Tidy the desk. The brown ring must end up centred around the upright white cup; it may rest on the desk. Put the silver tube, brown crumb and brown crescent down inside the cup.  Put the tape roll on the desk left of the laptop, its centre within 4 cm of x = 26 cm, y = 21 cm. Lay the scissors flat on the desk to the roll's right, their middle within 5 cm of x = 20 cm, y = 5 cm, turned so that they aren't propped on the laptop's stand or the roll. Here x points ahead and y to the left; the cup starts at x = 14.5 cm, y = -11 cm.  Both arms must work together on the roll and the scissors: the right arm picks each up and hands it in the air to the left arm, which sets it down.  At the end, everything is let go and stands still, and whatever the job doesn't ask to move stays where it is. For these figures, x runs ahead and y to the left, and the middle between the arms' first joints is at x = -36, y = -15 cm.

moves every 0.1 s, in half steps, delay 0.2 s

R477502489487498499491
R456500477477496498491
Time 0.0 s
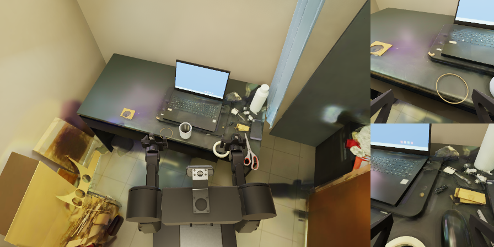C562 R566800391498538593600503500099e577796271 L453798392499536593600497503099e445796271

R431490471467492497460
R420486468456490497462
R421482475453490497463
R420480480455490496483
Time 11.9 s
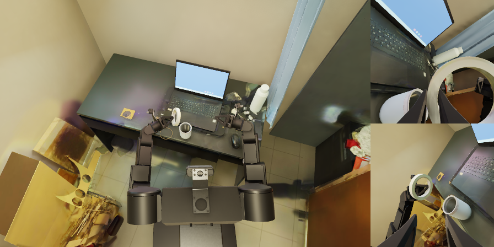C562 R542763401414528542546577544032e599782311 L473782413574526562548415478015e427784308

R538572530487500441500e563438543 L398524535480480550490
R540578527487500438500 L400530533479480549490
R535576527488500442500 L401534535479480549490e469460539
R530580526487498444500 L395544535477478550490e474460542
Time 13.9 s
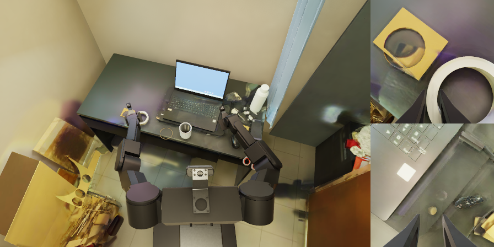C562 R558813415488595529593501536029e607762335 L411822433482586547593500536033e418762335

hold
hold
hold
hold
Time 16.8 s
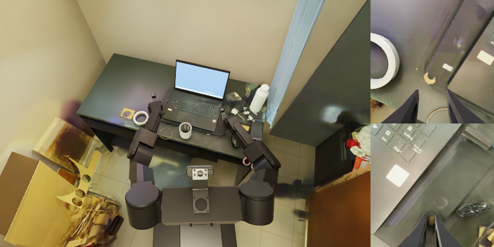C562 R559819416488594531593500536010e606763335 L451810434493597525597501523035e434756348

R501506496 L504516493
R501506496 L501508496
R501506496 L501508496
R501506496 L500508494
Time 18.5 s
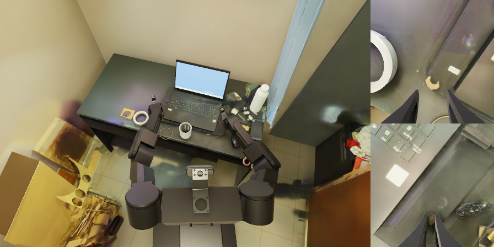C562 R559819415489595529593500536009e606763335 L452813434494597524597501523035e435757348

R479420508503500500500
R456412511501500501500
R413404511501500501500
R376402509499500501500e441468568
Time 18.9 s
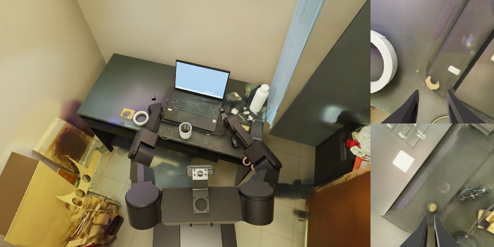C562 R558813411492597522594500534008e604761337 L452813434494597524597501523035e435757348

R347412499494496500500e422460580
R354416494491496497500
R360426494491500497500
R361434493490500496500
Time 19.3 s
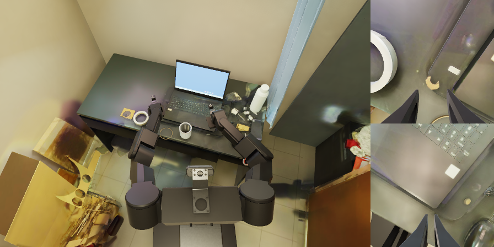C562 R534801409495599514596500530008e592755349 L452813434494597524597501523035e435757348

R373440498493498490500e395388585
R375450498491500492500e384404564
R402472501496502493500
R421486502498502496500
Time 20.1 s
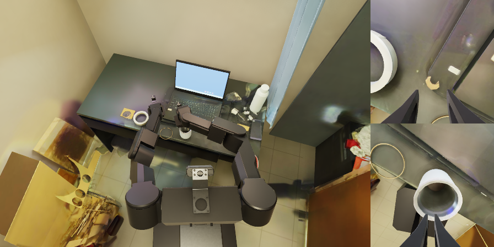C562 R494795401497600500596503529008e561737365 L452813434494597524597501523035e435757348

R509474525506502500500
R506474522
R508476521504504501500
R505476521506502503500
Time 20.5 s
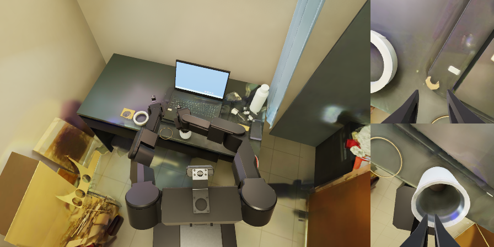C562 R495797401500600499596500529008e560736366 L452813434494597524597501523035e435757348

R506482514
R503490506
R499494501
R496496502
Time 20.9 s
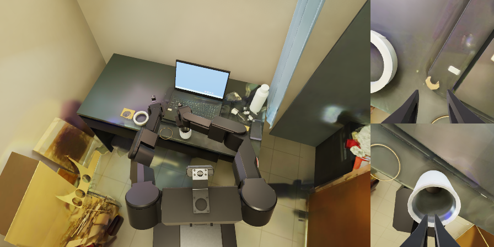C562 R497795403500600501596500528008e561734366 L452813434494597524597501523035e435757348

R497496500
hold
hold
hold
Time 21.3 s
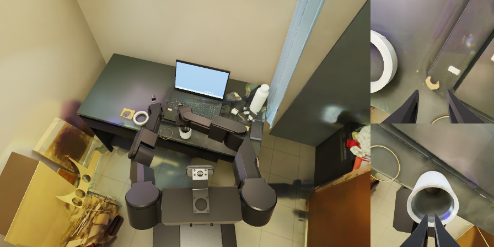C562 R497794404500600501596500528008e563734366 L452813434494597524597501523035e435757348

R521492504
R545484507503500500500
R590478516509500503500
R611478517511496503500e614466495
R628486516514496505513e630466485
R635490517518492501513
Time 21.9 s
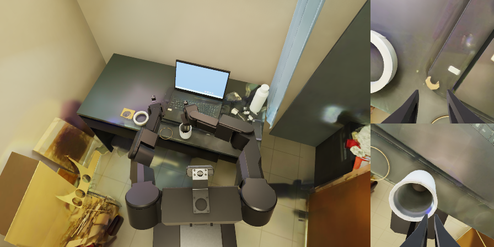C562 R511791406496600505596502527008e576732365 L452813434494597524597501523035e435757348

R633512508516492504514
R630524505514494505507
R626548501511496505500
R623562501510496504500
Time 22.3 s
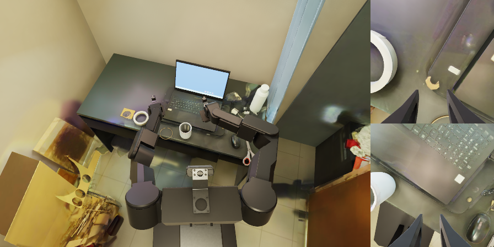C562 R537789412493598521595500533025e600728358 L452813434494597524597501523035e435757348

R602580500509498503500
R585592500504502501500
R552590497500502500500
R530580495
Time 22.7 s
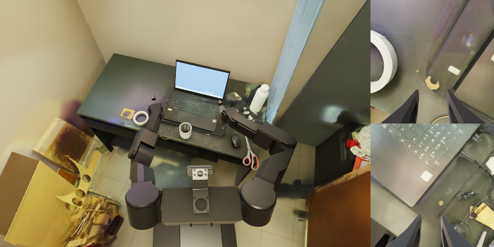C562 R556800414488595529593501537025e613732349 L452813434494597524597501523035e435757348

R515562495
R508556494
R498540493
R498528490
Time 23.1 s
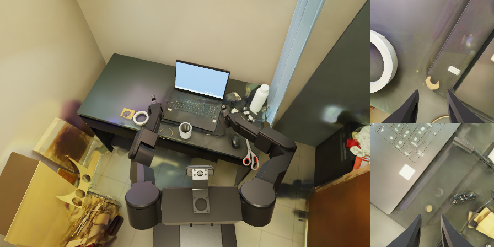C562 R560810415488595530594501535025e614736347 L452813434494597524597501523035e435757348

R503518491
R503518491
R503518491
R503518491
R501514493
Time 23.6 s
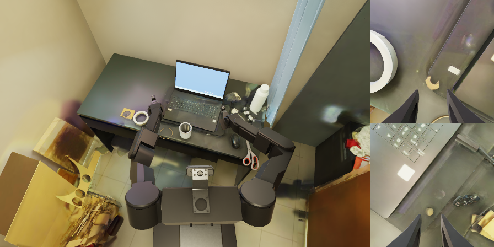C562 R559812415488595530594501535025e613737347 L452813434494597524597501523035e435757348

R498508496
R500504497
R500504497e500510494
hold
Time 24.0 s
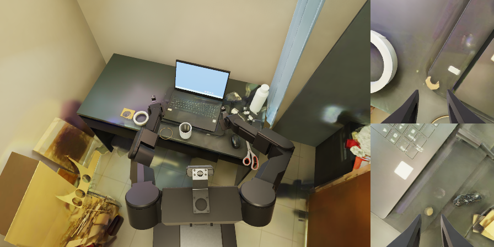C562 R559813414488595529594501535025e613738347 L452813434494597524597501523035e435757348

hold
R499494504
R500492506
R499494504
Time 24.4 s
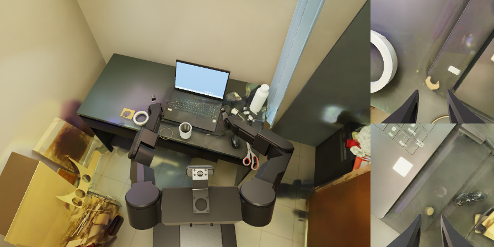C562 R559815413489595529593500536025e613739347 L452813434494597524597501523035e435757348

R500496503
hold
hold
hold
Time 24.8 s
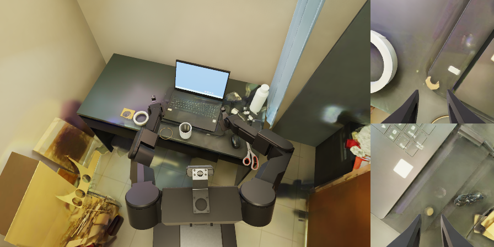C562 R559814414489595529593500536025e613740347 L452813434494597524597501523035e435757348

R499510499
R497522497
R497528494
R500532492
R503528494
R503526494
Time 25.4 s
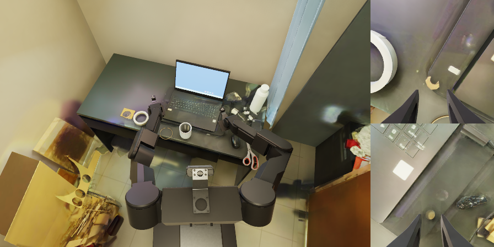C562 R559817414488595529594501535025e612741347 L452813434494597524597501523035e435757348

R503518494
R501514493
R503508494500500497495
R501508496501500499495
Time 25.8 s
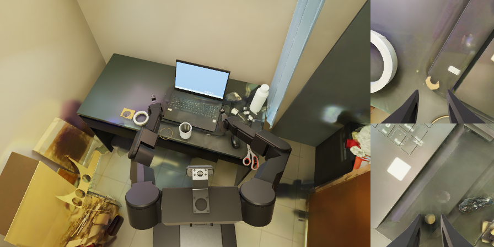C562 R559819414488595529594501535025e611742347 L452813434494597524597501523035e435757348

R500508494501498499492
R500508492499498499492
R500506494499498499492
R498504496500498500494
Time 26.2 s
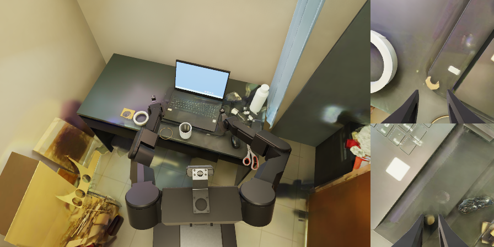C562 R559819414489595529594500535015e611742347 L452813434494597524597501523035e435757348

R498504496
R500504494
R501506496
R501506496
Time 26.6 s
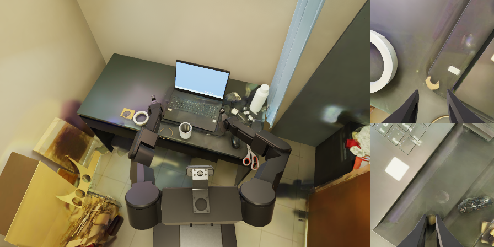C562 R559819414488595530594500535012e611742347 L452813434494597524597501523035e435757348

R501506496
R501504496
R501504496
R501504496
R501506496
R501504496
R501504496
R501504496
R503506497
R503506497
R501504496
R500504494
R501492496
R503480497
R499456499
R500432506
R479418510503502500500
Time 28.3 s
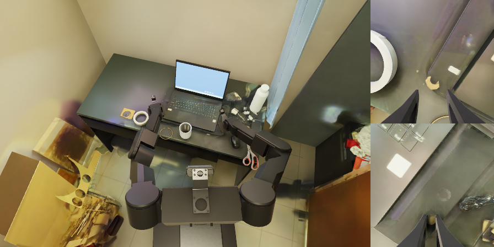C562 R559819412489596527593501536012e612741347 L452813434494597524597501523035e435757348

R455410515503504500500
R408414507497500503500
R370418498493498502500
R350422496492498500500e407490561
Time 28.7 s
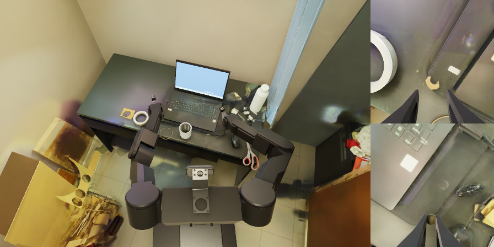C562 R555808410493597523595499532012e609738350 L452813434494597524597501523035e435757348

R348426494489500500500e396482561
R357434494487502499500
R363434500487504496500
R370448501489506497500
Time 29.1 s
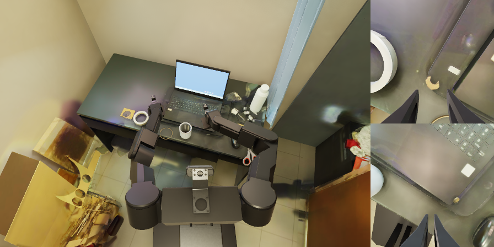C562 R526798406496599512595500532007e592736359 L452813434494597524597501523035e435757348

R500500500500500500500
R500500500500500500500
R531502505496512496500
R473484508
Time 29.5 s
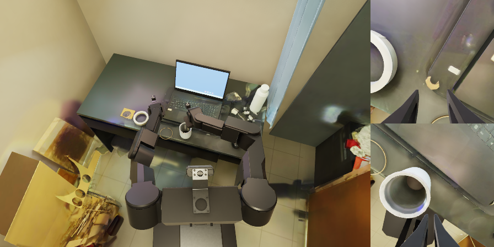C562 R516795404498600508595500531007e577734365 L452813434494597524597501523035e435757348

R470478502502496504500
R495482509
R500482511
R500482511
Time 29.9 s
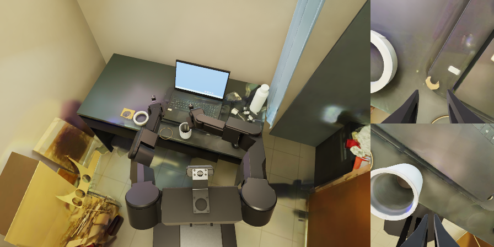C562 R513796403498600506595500531007e578734364 L452813434494597524597501523035e435757348

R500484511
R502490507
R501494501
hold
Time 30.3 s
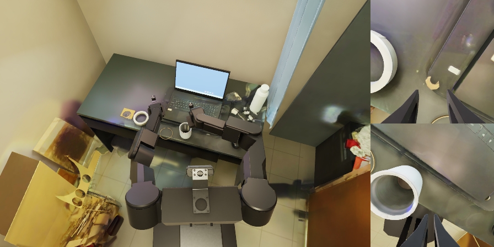C562 R512794404498600507595499530007e578733365 L452813434494597524597501523035e435757348

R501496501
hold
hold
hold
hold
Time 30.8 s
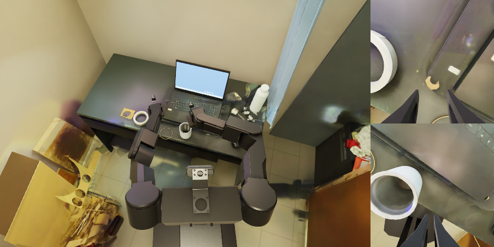C562 R513794404498600507595500530007e580733364 L452813434494597524597501523035e435757348

R521504504503488503500
R544510506504478504500
R572516508506468505508
R577522506507456507508e587476478
R572526502506450508513e583474476
R576526504510446504509
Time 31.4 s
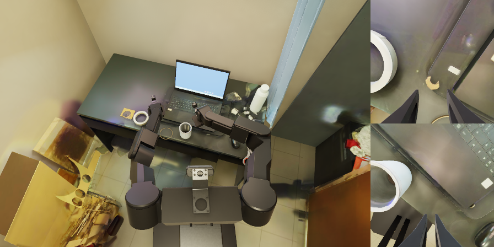C562 R523795407489599510585504553014e591731361 L452813434494597524597501523035e435757348

R574524512511448505508
R580534512510448504500
R583544517509454503500
R585552520509458503500
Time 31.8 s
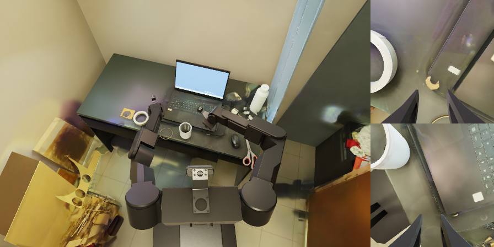C562 R533798406476597510553504585024e604728357 L452813434494597524597501523035e435757348

R566562515506470500500
R550570511504482496500
R524566504501492496500
R510562495e480536501
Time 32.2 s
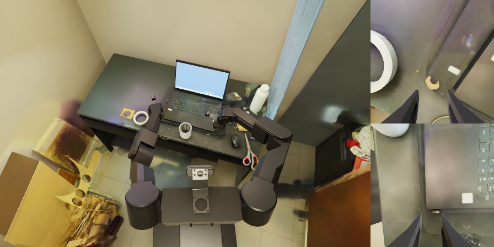C562 R545806410470595511530499595024e607727355 L452813434494597524597501523035e435757348

R497546489e484532499
R494528489
R497512497
R499510499
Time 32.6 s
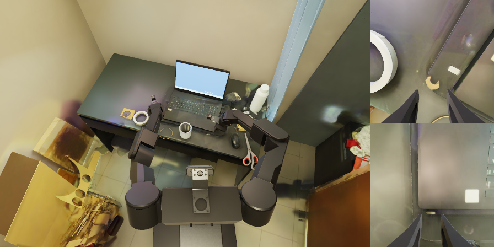C562 R547813409471595509530500595024e606730355 L452813434494597524597501523035e435757348

R499510499
R499508499
R496506499
R494506497
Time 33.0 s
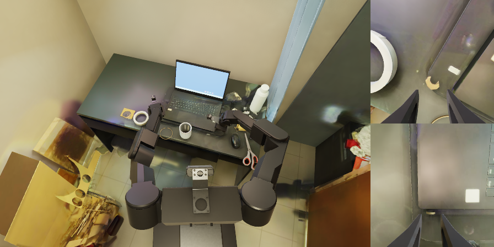C562 R547813409472595509530500595024e605730355 L452813434494597524597501523035e435757348

R497506497
R500506497
R501504499
hold
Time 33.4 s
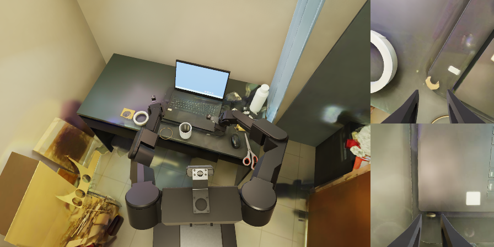C562 R546814409472596509530500595024e605731355 L452813434494597524597501523035e435757348

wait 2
R504504498
R507510498
R508514497
R510518498
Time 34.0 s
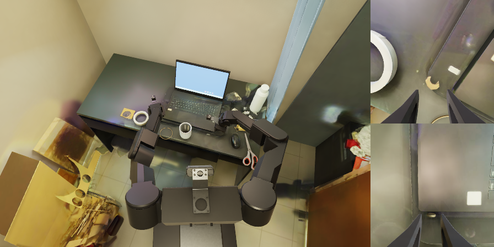C562 R546814409471595509529500596024e605731355 L452813434494597524597501523035e435757348

R506518497
R503520497
R500518497
R500516497
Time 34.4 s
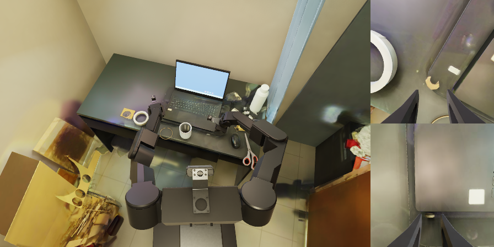C562 R547817409471595510530499595024e604732355 L452813434494597524597501523035e435757348

R501512496
R501508496
R501506496499498499495
R500504497499498499495
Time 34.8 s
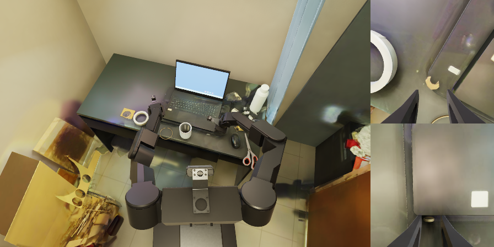C562 R547818410471595510530499595024e604733355 L452813434494597524597501523035e435757348

R501504496499498499492
R500502497499500499492
R501502499500500500492
R499500499500500500495
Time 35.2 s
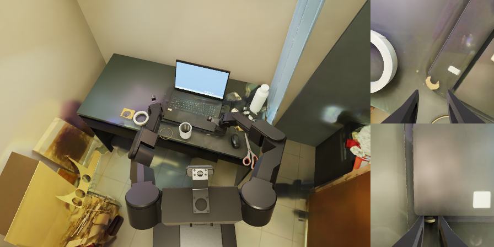C562 R547819409471595509530500596014e603733355 L452813434494597524597501523035e435757348

hold
hold
hold
hold
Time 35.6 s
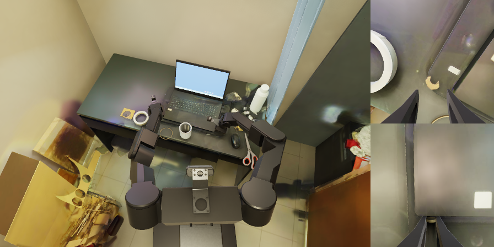C562 R547819409471595509529500596012e604733355 L452813434494597524597501523035e435757348

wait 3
R501488499
R501476499
R499456499
R502434507
R483408512501514501500
R461396507499526499500
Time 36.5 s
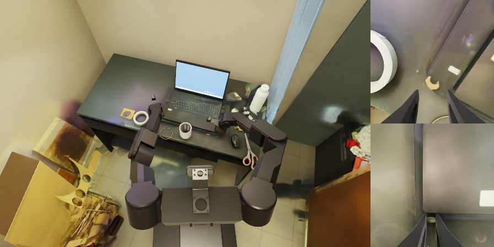C562 R547815407473596506529502596012e605731355 L452813434494597524597501523035e435757348

R415394497499534499500
R391400493496544496500
R369416484493544499500e439512530
R361426484494542500500e418510538
